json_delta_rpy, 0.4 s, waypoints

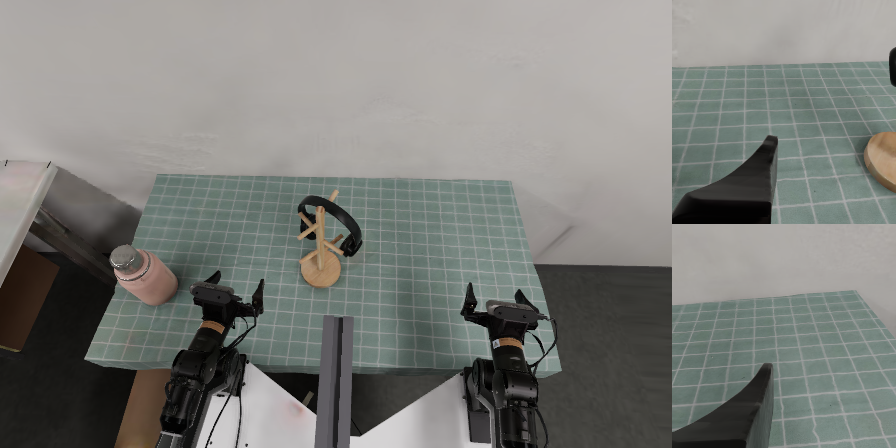R 175 -306 222, 95 -7 -32, -8 -100 -1, 100. L 176 271 200, 93 -13 -35, -14 -99 0, 100. Camera -130 31 1024, 50 3 -87, 6 -100 0

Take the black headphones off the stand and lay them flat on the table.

{"left": {"position": {"x": 27.3, "y": -17.4, "z": 13.9}, "rotation": {"roll": 5.4, "pitch": -3.2, "yaw": -6.0}, "grip": 0.44}}
